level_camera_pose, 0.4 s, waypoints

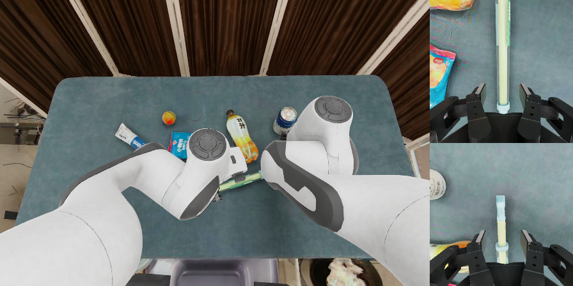R 222 729 235, 1 100 1, 28 0 -96, 47. L -17 737 164, 0 100 0, 29 0 -96, 48. Camera 859, -1 93 38, 100 1 0
R556682309501600501528500404047 L496684291500600500529500404048

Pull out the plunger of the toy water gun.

R555686310500600500530500405048 L498688291500600500531500405048
